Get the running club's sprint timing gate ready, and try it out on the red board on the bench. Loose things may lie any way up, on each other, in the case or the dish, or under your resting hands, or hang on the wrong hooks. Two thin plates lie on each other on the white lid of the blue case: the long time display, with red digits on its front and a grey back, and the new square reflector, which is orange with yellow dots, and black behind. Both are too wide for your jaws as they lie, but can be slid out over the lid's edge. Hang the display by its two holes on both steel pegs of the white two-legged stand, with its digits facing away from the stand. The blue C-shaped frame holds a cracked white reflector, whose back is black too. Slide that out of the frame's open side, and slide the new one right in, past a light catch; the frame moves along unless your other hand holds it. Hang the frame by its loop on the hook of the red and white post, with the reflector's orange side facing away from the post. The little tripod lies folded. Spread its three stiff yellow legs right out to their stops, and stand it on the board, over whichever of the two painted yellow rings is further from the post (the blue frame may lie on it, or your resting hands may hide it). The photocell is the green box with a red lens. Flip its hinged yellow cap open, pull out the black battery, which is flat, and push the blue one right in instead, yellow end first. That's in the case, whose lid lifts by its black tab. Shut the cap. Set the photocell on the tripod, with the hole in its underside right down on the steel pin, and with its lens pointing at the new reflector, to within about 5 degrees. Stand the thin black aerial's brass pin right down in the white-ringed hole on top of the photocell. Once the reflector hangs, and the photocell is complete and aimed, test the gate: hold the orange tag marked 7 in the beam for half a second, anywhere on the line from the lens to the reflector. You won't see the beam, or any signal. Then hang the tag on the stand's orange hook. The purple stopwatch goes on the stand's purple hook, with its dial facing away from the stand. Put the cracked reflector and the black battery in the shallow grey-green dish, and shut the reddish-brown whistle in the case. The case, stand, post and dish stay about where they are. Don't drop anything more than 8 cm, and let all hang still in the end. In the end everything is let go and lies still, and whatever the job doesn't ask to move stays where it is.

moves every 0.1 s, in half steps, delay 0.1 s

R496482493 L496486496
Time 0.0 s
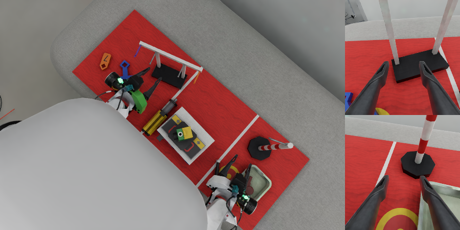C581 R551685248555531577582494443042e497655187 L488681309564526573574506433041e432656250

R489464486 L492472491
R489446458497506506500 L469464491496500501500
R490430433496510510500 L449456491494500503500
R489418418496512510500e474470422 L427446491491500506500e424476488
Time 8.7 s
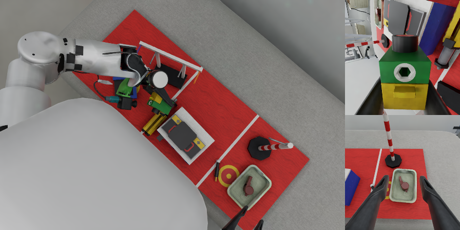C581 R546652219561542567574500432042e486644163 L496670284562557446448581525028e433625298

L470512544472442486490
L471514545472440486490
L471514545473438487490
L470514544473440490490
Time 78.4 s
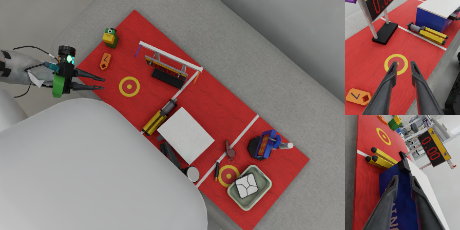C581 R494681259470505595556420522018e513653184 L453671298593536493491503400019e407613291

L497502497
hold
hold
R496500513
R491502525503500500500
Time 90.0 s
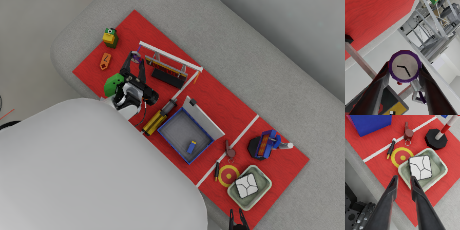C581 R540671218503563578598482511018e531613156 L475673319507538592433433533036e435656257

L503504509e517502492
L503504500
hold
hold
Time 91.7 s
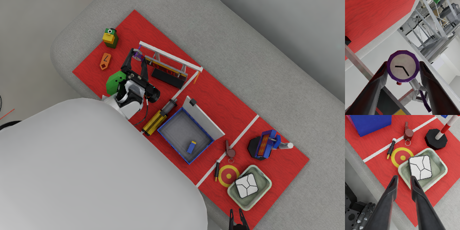C581 R540672218503562578597481512018e530614156 L476673320506538592433433532041e437656256

R470512498533480479505 L497488458500502503500
R460514500544470471505 L496486453500504506500
R455512505545466472505 L490490462506514517500
R455508508547462471500 L486494469511524528500
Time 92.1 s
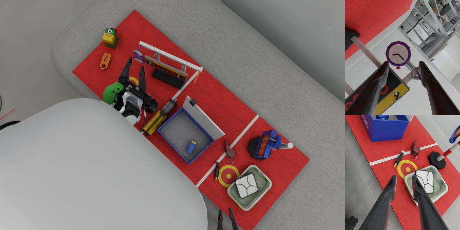C581 R532674218495540592589459523023e525622154 L475670312508536593437429533041e433656251

R458504511544460471505 L482496470515534538500
R459502515541458471500 L480498469517540545500
R462498518541456471500 L479498467520542548500
R463496520538456471500 L478496466521542547500
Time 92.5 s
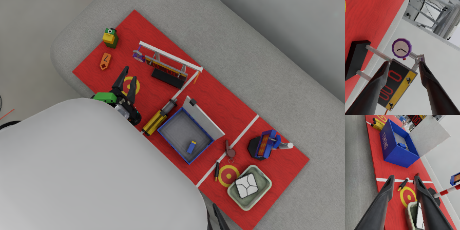C581 R522674220470512594567433530027e521632158 L471669305522530593471411536041e421653251

R466494522537454469505 L478498466518542547500
R467494524534452469505 L478498466518542547500
R470496524531450466505 L478496466518542547500
R470496524531450466500 L478498466518542547500
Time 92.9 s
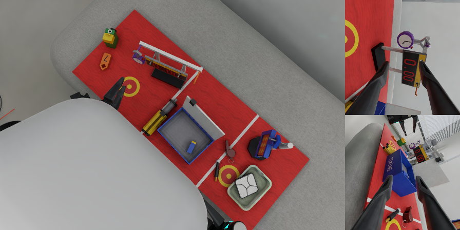C581 R514673224438500579538412529032e523639165 L466668298541528587514404524041e408646254

R474494525530450465500 L480498466520542548500
R477494525527450465500 L479498465520542548500
R479496527526448463500 L479498467517538543500
R480496528526448461500 L480500472515536541500
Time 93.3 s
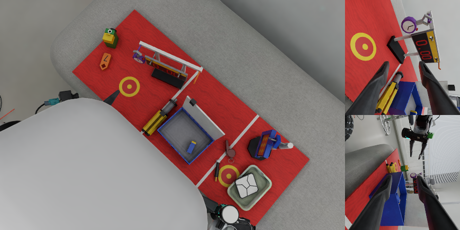C581 R509673227416504554507402520034e526642173 L463667292554532578547412503041e399637259

R486496528524450459505 L487500479511526528500
R489498528523450461505e534488554 L492500486507514516500e490484501
R489498528521450459500e535482558 L496500493501506507500e494494494
R493498530520450455500
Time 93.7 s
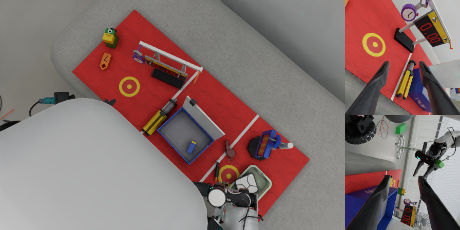C581 R505673233406528517471405496038e532642186 L460667287561538569564425485041e396631263

R494500531517452455500
R497502531517452455500
R500502531517452452500e518474564
R503502534517454452500e517466565
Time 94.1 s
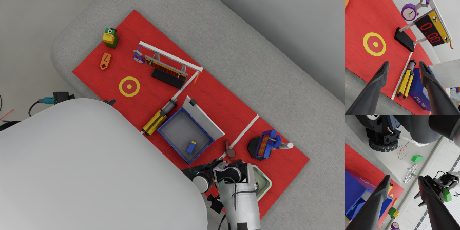C581 R504674239420559490446422469038e535640198 L459667287561539569565425485041e395630262

R508504534516456451500
R505504534516456451500
R508506534516458448500
R513506535516458448500e495464561
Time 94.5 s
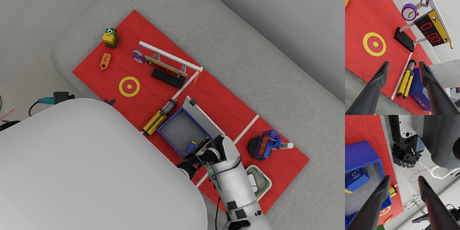C581 R506675246454586477436450441038e536634211 L459667287561539569565425485041e395630262

R515508535516460448500e494460559
R521508538517462444500
R515508535516464448500
R515506533514466452500
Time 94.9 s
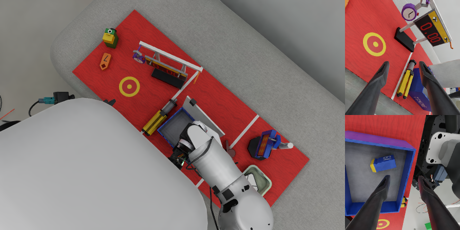C581 R510677253498598481444483419038e534629222 L459667287561539569565425485041e395630262

R511504523509476466500e486470537
R507502516504486479500e490470530
R506498509503492489500
R501498504
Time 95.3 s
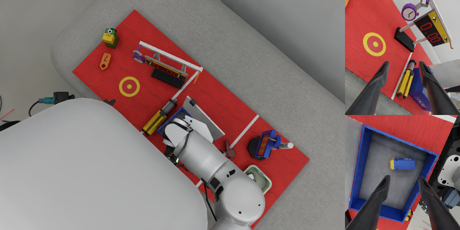C581 R512678257522597487455499411038e530625228 L459667287561539569565425485041e395630262

hold
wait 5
R503508500503502500500
R506518500
R507520496501504499500
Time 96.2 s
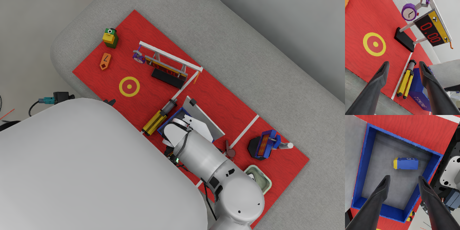C581 R512679258523597489455501411038e530624228 L459667287561539569565425485041e395630262

R504516496e499486510
R504520496e496482513
R508518500
R506520497
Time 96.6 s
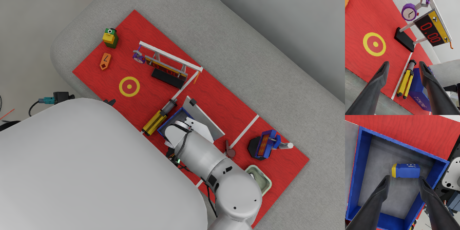C581 R513683257523597490454502411038e530623229 L459667287561539569565425485041e395630262

R504522496
R501514496500500500462
R500504497500500500462
R499502499499500501467e499494504
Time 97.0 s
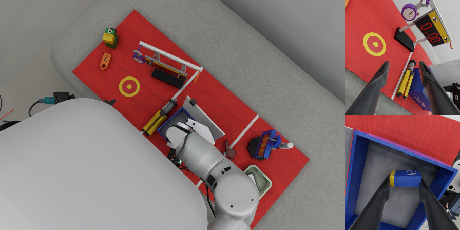C581 R514686257524597490454502411034e529625229 L459667287561539569565425485041e395630262

R499502499499500501467e497494506
R499502499500500500467
hold
hold
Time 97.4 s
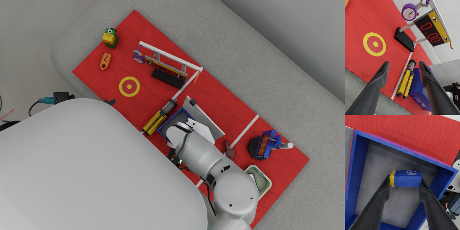C581 R514686257524597490454502411034e529624230 L459667287561539569565425485041e395630262

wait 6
R497486497
R497472497
R500462497503502503490
R497460494504504507490
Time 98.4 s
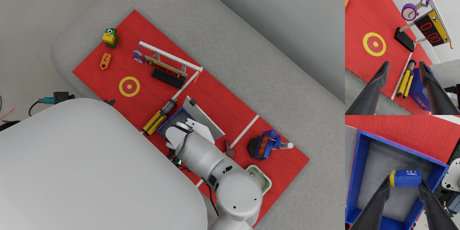C581 R514682256523597490455502411034e531621229 L459667287561539569565425485041e395630262

R487464484514508523490e537462478
R479470476524510538490e548468458
R483474474528512545490
R480476480531514551490
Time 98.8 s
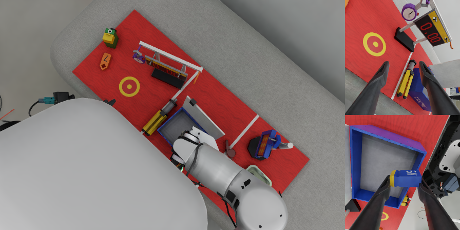C581 R510675253501600502450503414034e538616223 L459667287561539569565425485041e395630262

R487490493529516552490
R496502504531516551490
R508516517532516550490
R517528528534516548490
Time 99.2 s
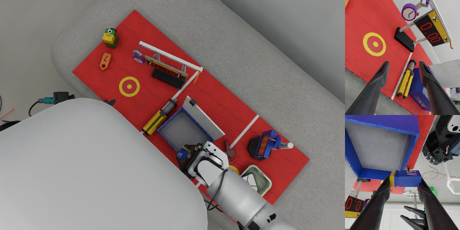C581 R507673252469592525442502419034e545618210 L459667287561539569565425485041e395630262

R524532530529514538490
R524532527525514531490
R517524520518510521490
R508516511510506513490
